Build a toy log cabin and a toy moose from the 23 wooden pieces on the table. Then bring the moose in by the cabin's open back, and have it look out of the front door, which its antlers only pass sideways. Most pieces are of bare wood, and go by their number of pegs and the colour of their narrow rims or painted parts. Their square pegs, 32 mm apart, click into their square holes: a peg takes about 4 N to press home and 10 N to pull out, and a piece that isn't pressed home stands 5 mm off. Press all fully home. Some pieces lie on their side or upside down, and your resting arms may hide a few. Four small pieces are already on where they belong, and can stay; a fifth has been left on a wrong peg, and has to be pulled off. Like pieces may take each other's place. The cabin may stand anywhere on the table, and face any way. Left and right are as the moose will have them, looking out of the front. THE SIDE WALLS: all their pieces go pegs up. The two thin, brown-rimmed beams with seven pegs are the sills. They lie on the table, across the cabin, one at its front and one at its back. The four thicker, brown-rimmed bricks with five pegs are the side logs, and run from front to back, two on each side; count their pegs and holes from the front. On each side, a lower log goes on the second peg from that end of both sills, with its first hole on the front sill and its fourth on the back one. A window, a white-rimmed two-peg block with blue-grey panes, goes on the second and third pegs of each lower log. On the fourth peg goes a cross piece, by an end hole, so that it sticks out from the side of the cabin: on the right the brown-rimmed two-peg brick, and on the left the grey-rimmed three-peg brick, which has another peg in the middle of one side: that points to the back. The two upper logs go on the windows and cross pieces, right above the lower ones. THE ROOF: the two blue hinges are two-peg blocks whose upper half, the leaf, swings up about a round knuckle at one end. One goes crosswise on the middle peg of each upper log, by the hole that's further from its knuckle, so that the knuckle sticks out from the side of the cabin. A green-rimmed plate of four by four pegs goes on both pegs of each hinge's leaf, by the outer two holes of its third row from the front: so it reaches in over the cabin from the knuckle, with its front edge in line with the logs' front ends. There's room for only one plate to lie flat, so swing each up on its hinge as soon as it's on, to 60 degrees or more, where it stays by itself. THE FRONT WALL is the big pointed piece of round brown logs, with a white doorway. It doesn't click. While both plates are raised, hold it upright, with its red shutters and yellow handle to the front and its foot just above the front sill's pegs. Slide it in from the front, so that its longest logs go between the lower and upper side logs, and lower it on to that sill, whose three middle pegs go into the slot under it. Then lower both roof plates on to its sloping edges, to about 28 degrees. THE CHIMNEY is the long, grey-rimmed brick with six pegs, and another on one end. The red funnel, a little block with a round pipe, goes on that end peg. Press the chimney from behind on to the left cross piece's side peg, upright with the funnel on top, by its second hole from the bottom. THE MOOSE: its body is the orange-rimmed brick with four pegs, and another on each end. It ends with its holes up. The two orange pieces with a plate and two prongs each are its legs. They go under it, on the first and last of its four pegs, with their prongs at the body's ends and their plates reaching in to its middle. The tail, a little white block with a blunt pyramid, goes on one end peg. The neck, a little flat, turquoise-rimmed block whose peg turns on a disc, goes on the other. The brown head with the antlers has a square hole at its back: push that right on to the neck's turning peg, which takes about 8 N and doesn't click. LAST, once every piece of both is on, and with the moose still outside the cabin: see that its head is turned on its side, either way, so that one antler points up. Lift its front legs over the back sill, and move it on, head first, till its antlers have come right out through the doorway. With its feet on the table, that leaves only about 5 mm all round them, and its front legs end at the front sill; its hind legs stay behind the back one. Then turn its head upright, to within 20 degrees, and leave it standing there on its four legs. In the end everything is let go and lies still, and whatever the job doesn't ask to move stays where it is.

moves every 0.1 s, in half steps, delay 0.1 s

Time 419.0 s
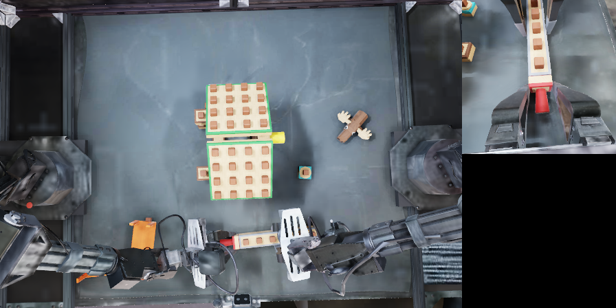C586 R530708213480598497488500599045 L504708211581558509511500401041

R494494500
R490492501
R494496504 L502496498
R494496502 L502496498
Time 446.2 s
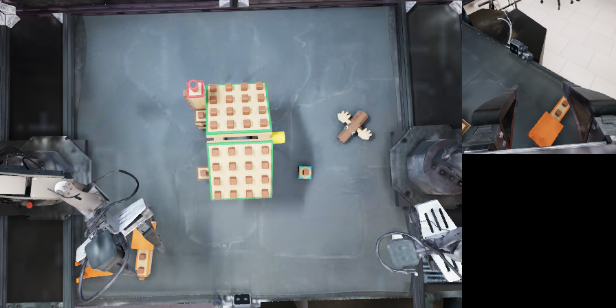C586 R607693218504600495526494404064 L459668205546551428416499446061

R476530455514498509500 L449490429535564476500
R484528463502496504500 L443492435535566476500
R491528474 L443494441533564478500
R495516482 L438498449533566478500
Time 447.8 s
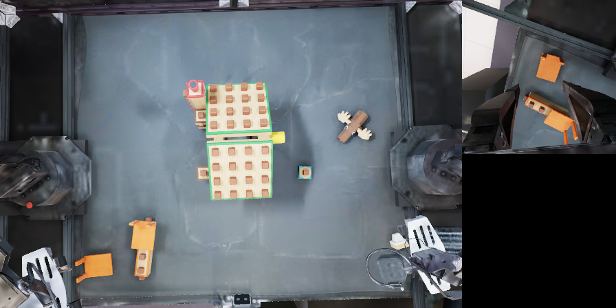C586 R604700212500600500527500404064 L419679196491599485468511594061

L498540506527542479500
L502546498517526485500
L502554496510516491500
L502548494504506496500
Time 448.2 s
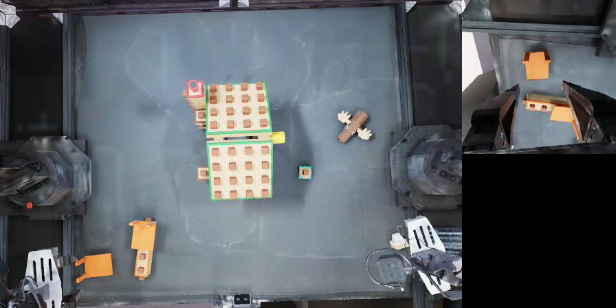C586 R604700212500600500527500404064 L418686198499600500489500599061

L500542492
L499526490
L501512488
L501504488
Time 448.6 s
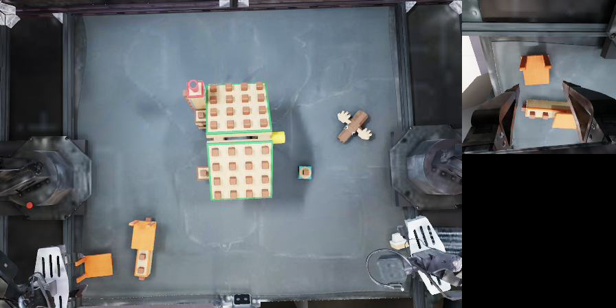C586 R604700212500600500528500404064 L418691198500600501490499599061

L499502490
L499502490
L499502490
L500502492
L500500494
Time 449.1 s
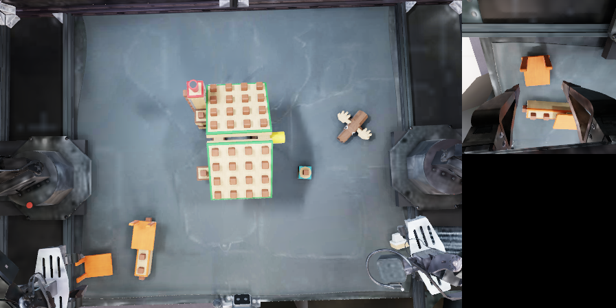C586 R604700212500600500528500404064 L418692198500600501491499600061

L500498496
L500498496
L500498496
L500498496
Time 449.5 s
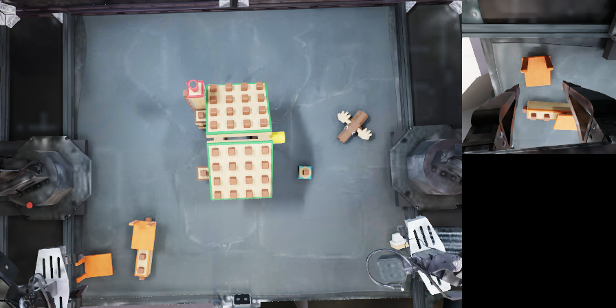C586 R604700212500600500528500404064 L418692198500600501490499600061

L502498496
hold
hold
hold
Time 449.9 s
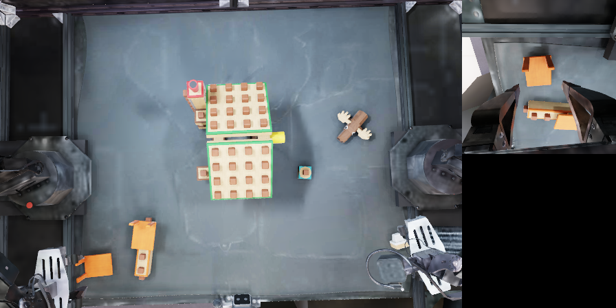C586 R604700212500600500528500404064 L418692197500600500490500599061

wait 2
R502512502502502500500
R504522504
R506528508
R505522510
R505520510
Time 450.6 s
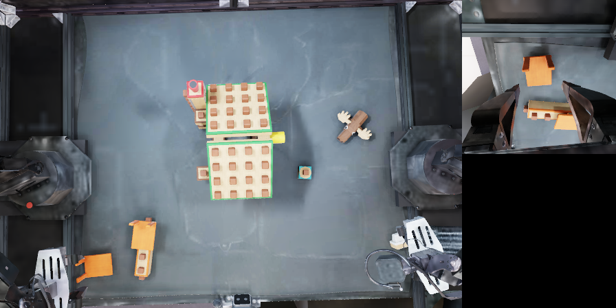C586 R604702212500600500528500404064 L418692197500600500490500599061

R503522510
R503524510
R503524510
R505520510
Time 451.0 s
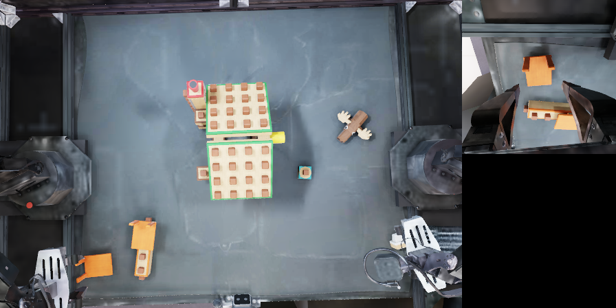C586 R604705212500600500528500404064 L418692197500600500490500599061

R502516508
R500512506
R500510506
R502508508
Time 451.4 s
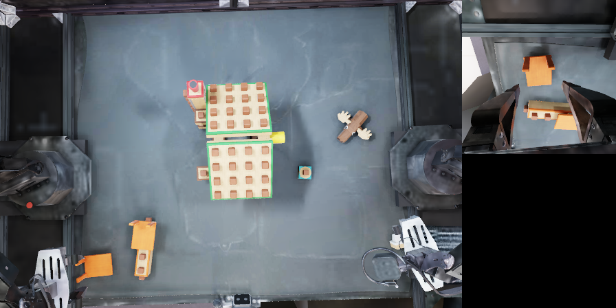C586 R604707212500600500528500404064 L418692197500600500490500599061

R502506506
R502504506
R502504508
R500504506
R500504506
R502502504
R502502504
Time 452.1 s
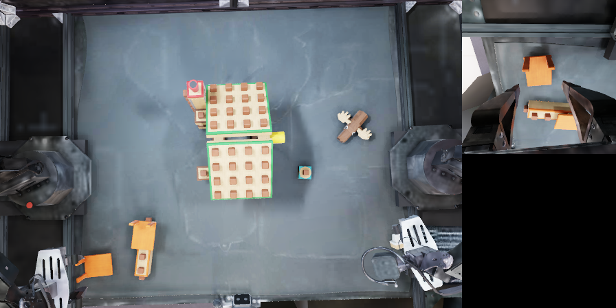C586 R604707212500600501528501404064 L418692197500600500490500599061

hold
hold
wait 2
R500500500500500502460
R500500500500500502460
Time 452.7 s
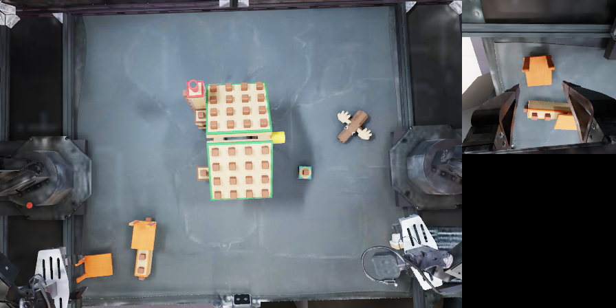C586 R604707212500600501527501404052 L418692197500600500490500599061

R500498500500500500460
R500498498498498500468
R500498500498500500470
R500498498498500500470
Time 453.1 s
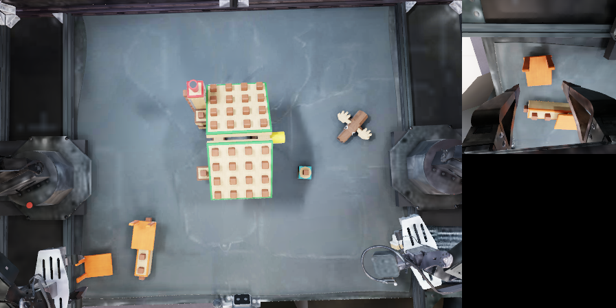C586 R604707213500600501527501404031 L418692197500600500490500599061

R500498498500500500470
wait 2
R498476500
R496450496498498500490
R462434468498476500490
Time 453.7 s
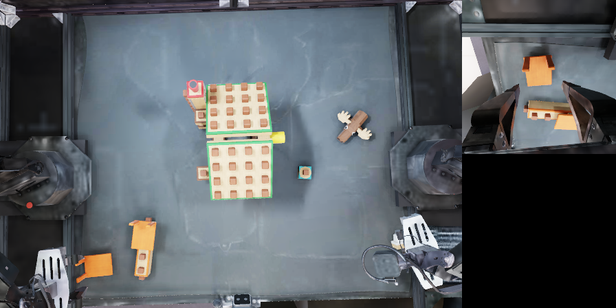C586 R604704213500600502527501404031 L418692197500600500490500599061

R425430440498456502490
R388444426500442502490
R370460423500436500490
R355472433500434500490
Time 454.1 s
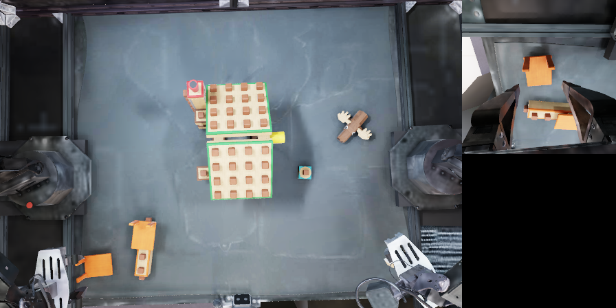C586 R589695202500600501560501420031 L418692197500600500490500599061

R347480440498436500490
R344484454498438500490
R340488462498440500490
R339490474498440502490
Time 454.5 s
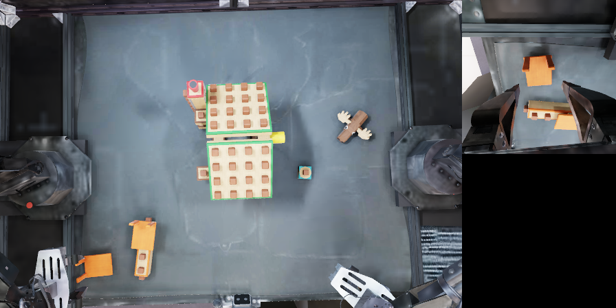C586 R562693194500600501588501453031 L418692197500600500490500599061

R339492484498442502490
R338494498498442502490
R337498508498444502490
R337502520498446502490
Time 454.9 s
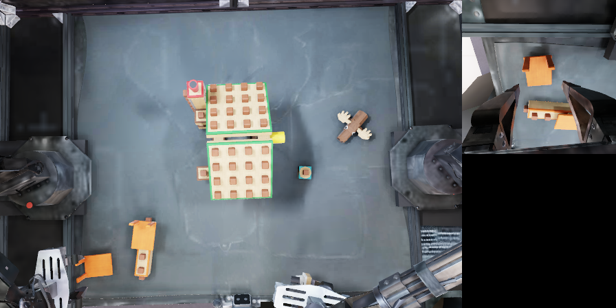C586 R535694193500600501600500491031 L418692197500600500490500599061

R340504526498448504490
R358506531498454504490
R376512532498460504490
R413518524498474504490
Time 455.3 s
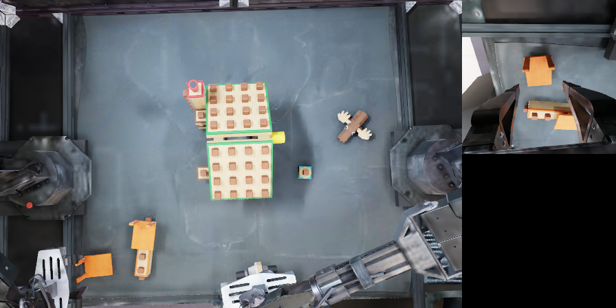C586 R510698198500600501597500523031 L418692197500600500490500599061

R441522517498484504490
R468520502496492504490
R482518497
R488502495
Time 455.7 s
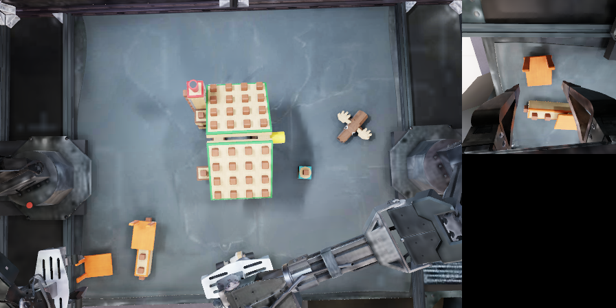C586 R504705200500600501595500530031 L418692197500600500490500599061

R492492498
R496488500
R496488498
R496486498
R496488502
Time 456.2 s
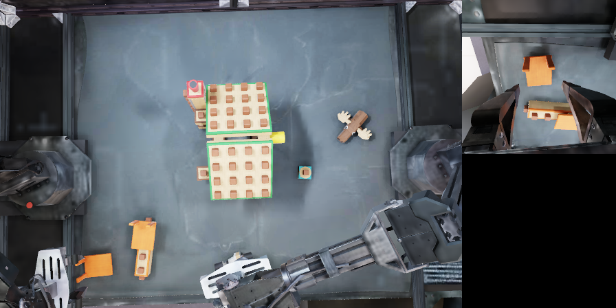C586 R503705200499600501595501530031 L418692197500600500490500599061

R496490500
R496490500
R498490498
R498490500
R498490500
R498490500
R498492498
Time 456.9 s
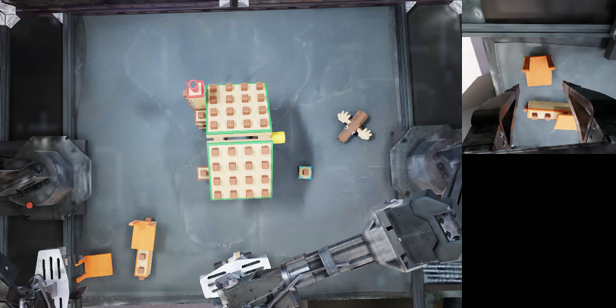C586 R503705200499600500596501529031 L418692197500600500490500599061

R498496500
R498496500
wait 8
R500504500
R498510502
R498514502500502502490
R500518502
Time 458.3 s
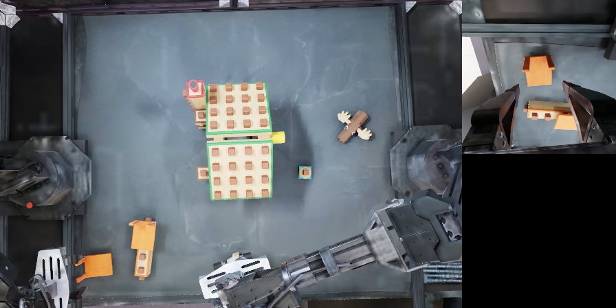C586 R502705199497600499596503529031 L418692197500600500490500599061

R504522504
R506520506
R506518506
R506516506
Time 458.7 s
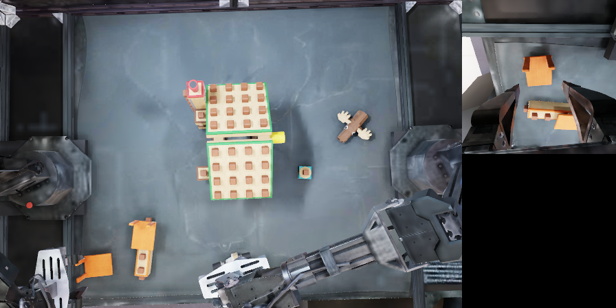C586 R502705199496600499596504529031 L418692197500600500490500599061

R508516506
R508516506
R508516504
R506514504
R508516504
R504512504
R502508502
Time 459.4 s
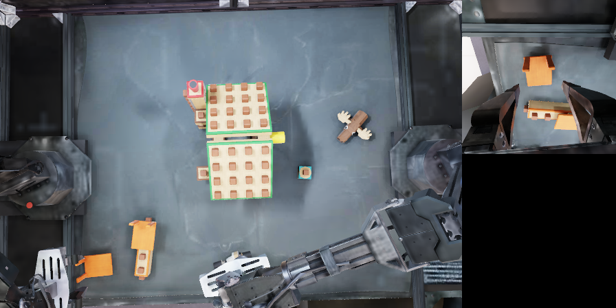C586 R502706200497600499596503529031 L418692197500600500490500599061

R502506500
R502508502
R502506500
R502504500
R502504500
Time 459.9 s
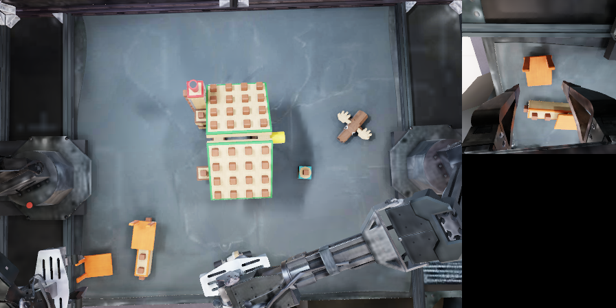C586 R502707200497600500596503529031 L418692197500600500490500599061

hold
hold
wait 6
R500500498500500500528
R500502500500500500528
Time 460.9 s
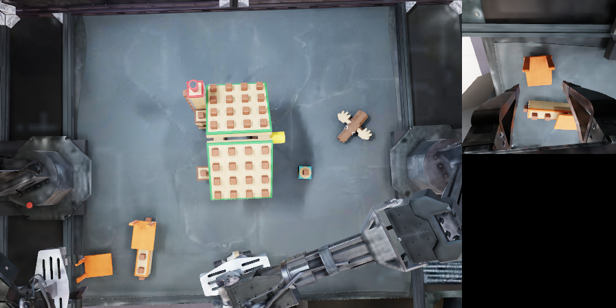C586 R502707200497600500596503529033 L418692197500600500490500599061

R500500500500500500524
R500500502500500500506
hold
hold
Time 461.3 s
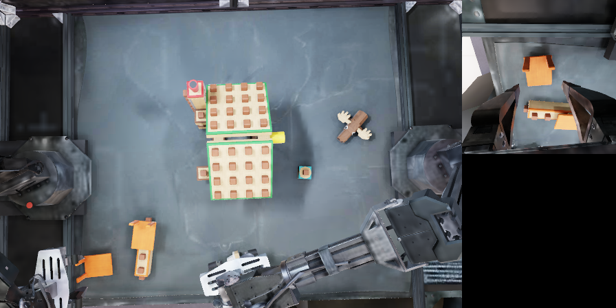C586 R503707200497600500596503529057 L418692197500600500490500599061

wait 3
R500476498
R502454500
R531428490500514502500
R559402477498528504500
R598400467496542504500
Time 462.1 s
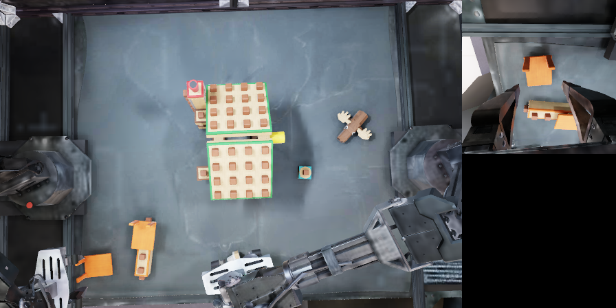C586 R507701201499600501598501518057 L418692197500600500490500599061

R626414456498546504500
R642432461498552502500
R646440469498554502500
R647446483498556502500
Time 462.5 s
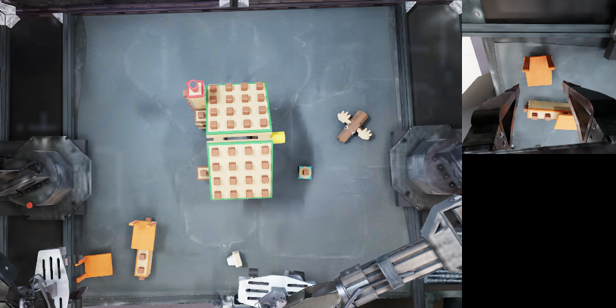C586 R530689196500600501599500483057 L418692197500600500490500599061

R647450489498558502500
R640458499498556502500
R634464503498552502500
R608472507498542502500
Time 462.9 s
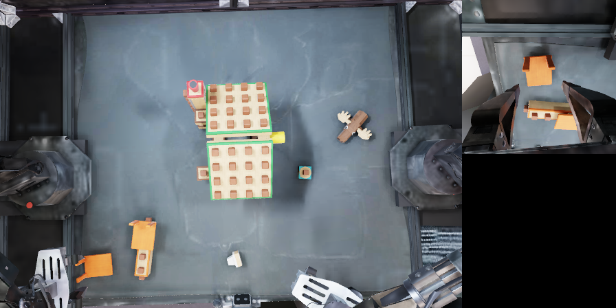C586 R554681197500600501585501447057 L418692197500600500490500599061

R586478508498532502500
R560486507500522502500
R546490504500518500500
R528496499500508500500
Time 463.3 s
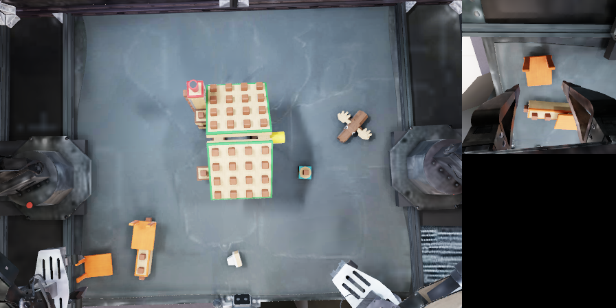C586 R566678199500600501574501432057 L418692197500600500490500599061

R514498499
R506500494
R504500494
R504500494
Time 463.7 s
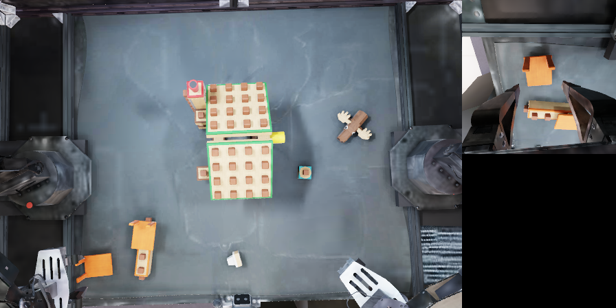C586 R568678199500600501572501431057 L418692197500600500490500599061

R504500494
R504500496
hold
hold
hold
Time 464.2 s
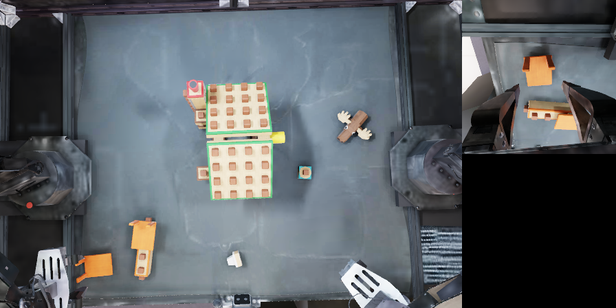C586 R568678199500600500573501432057 L418692197500600500490500599061

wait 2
L498514502
L498528504
L498528506
L496530506
L496530506
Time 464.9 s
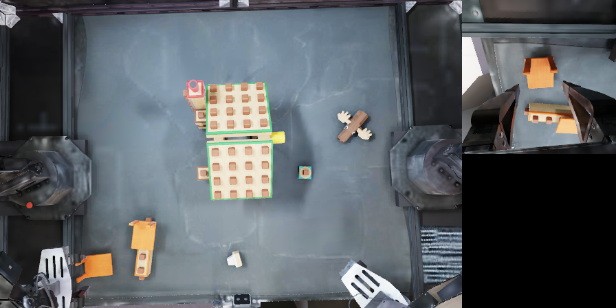C586 R568678199500600500573501432057 L418695197500600499490501599061

L496528506
L496526506
L496524506
L498524508
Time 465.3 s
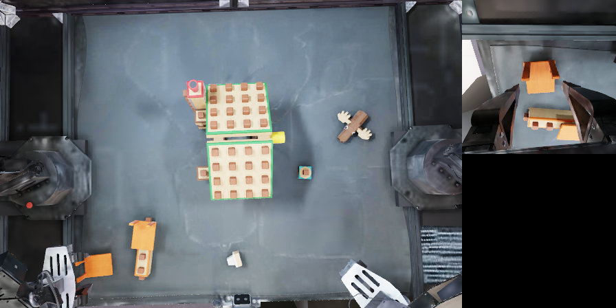C586 R568678199499600500573501432057 L419699197500600499490501599061

L498522506
L496518508
L498514506
L496510504
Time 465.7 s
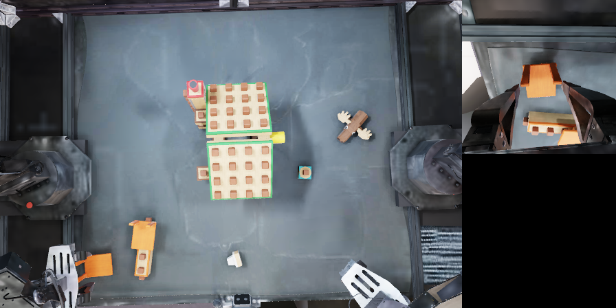C586 R568678199500600500573501432057 L419701197500600499490501599061

L498508504
L498504504
L498504506
L498504504
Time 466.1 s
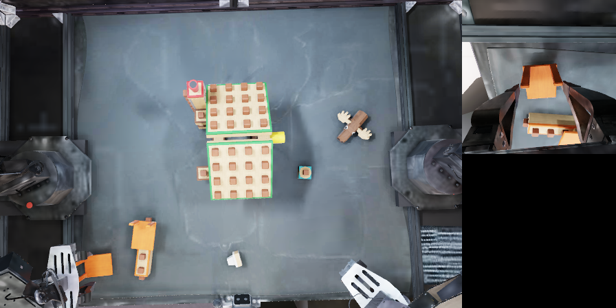C586 R568678199500600500573501432057 L419702197500600500490500599061

L498504504
L498504504
L498502504
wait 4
L498510502
L498516502
L498520502
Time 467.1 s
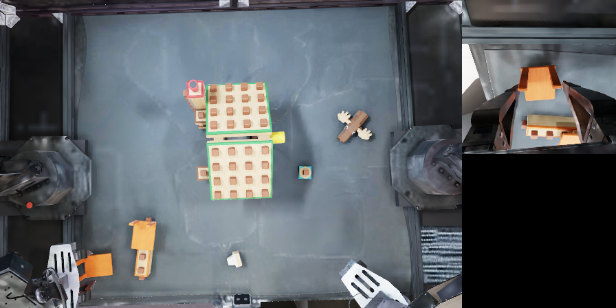C586 R568678199500600500573501432057 L418703197500600500490500599061

L500518502
L500518502
L500518500
L500514500
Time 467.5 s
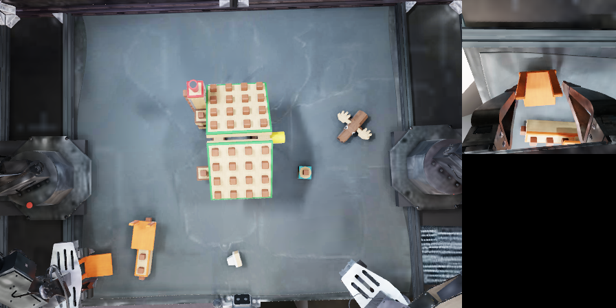C586 R568678199500600500573501432057 L418707197500600500490500599061

L500508498
L502504498
hold
hold
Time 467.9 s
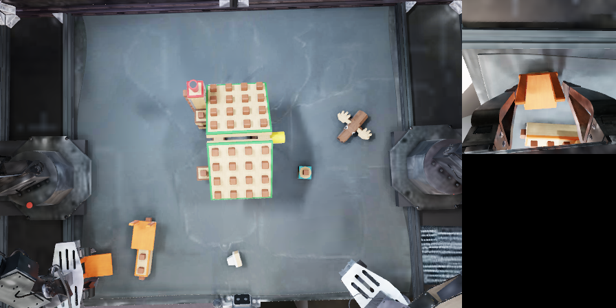C586 R568678199500600500573501432057 L418708197500600500490500599061

hold
hold
L500500498498500500460
L500500500498500500460
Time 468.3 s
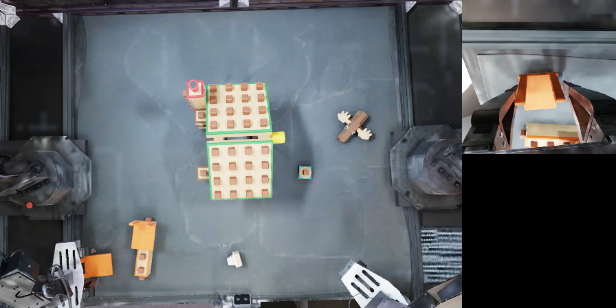C586 R568678199500600500573501432057 L418708197500600500490500599051

L500500500498500500460
L500500500500500500460
L500500500500500500460
hold
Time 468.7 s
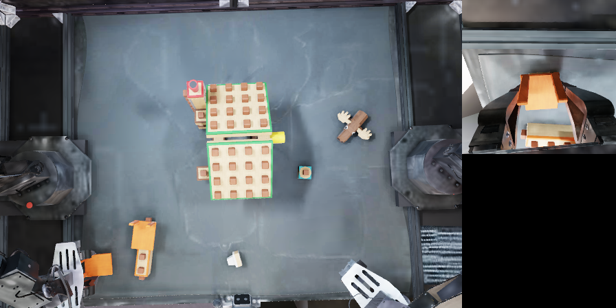C586 R568678199500600500573501432057 L418708197500600500490500599051

hold
L500478500
L500456500
L512426495498484500490
L525406487498470498490
L541414484498450498490
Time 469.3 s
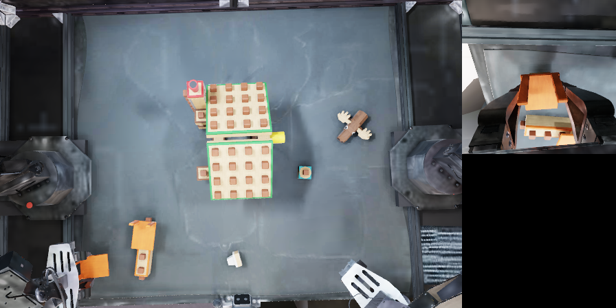C586 R568678199500600500573501432057 L419698197499600500482500598051

L551428485500438498490
L559444485498430500490
L563454485498428500490
L563466489500428500490
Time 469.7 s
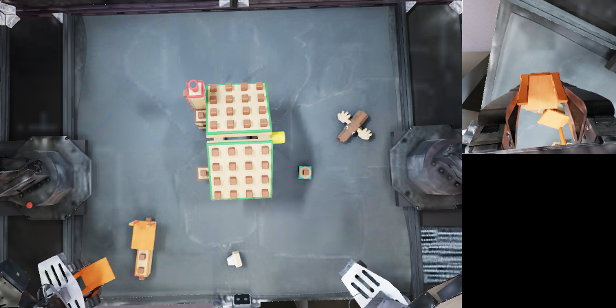C586 R568678199500600500573501432057 L427689195499600500445500584051

L563470487500428498490
L563476491500428498490
L565480491498428498490
L564488495498432498490
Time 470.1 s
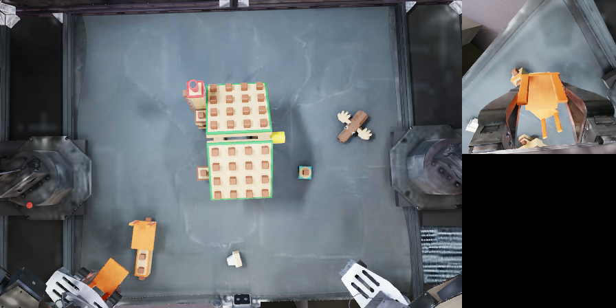C586 R568678199500600500573501432057 L436685194499600501414499551051

L562494495498434498490
L554506497498442498490
L550514497498450498490
L534528496498468498490
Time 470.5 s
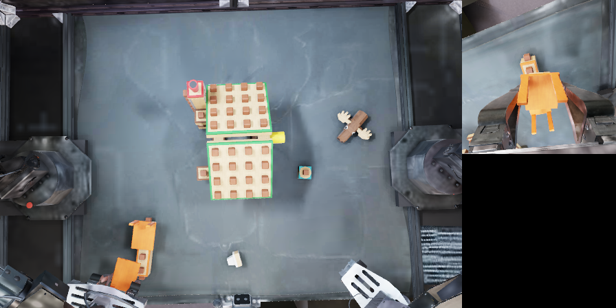C586 R568678199500600500573501432057 L444688195498600501402498518051

L524536495496482498490
L514534495496492496490
L508530496
L506518498
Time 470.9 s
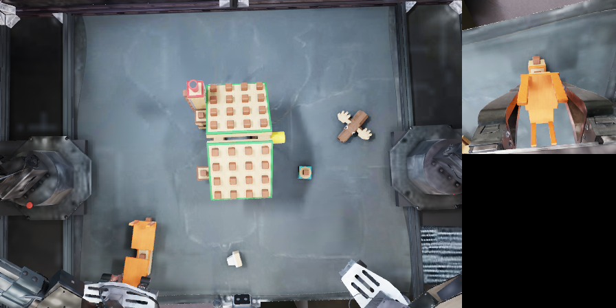C586 R568678199500600500573501432057 L447694194499600500401499511051

L504506500
L504500500
L504498500
L504498500
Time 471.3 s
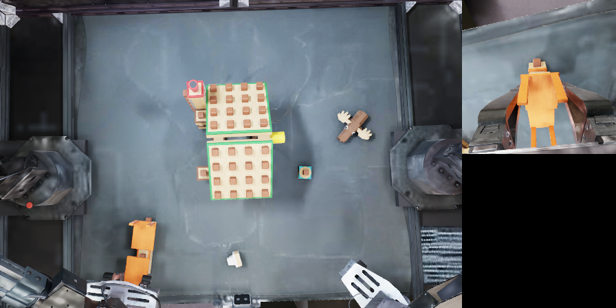C586 R568678199500600500573501432057 L447695194499600500401499511051

L504496500
L504498500
hold
L504498500
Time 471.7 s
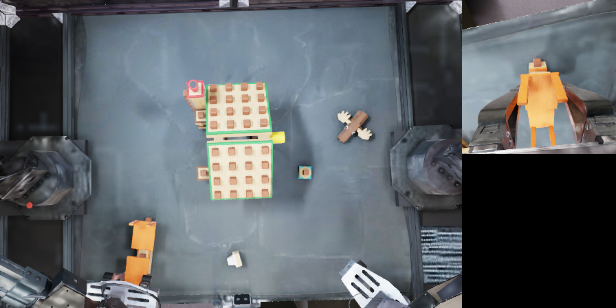C586 R568678199500600500573501432057 L447695194500600500401500510051

hold
L502496498
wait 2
L500500502
L500502508502500500490
L500506508
L498508508
L498508508
L498506506
